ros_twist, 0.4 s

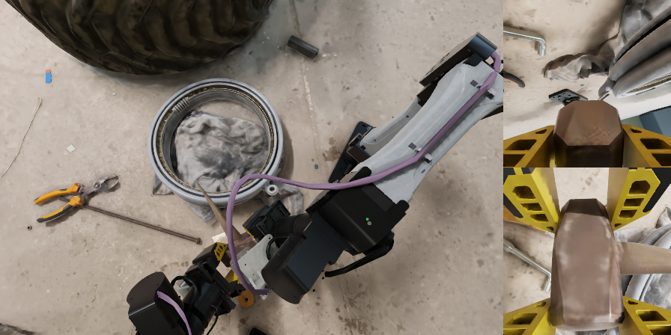R 131 10 189, 38 33 -87, 90 -33 27, 40. L 162 73 157, -4 -71 -71, 91 -31 26, 41. Camera 158 -4 723, 10 -18 -98, -87 -50 0

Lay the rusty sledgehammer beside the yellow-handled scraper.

right_twist: {linear: {x: -0.003, y: 0.000, z: 0.000}, angular: {x: 0.00, y: 0.01, z: 0.00}}
right_gripper: {position: 0.000}
left_twist: {linear: {x: 0.000, y: 0.000, z: 0.000}, angular: {x: 0.00, y: 0.00, z: 0.00}}
left_gripper: {position: 0.000}
